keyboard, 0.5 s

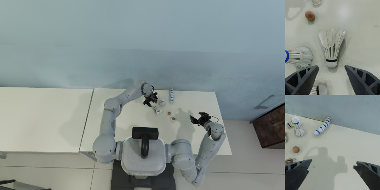R 457 1112 496, -24 58 78, 95 -2 31, 79. L 127 1189 631, 38 91 -16, -76 21 -61, 46. Camera 1245, 2 85 52, 100 -2 0

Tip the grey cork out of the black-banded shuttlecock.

L> d9 f20 s3 x7
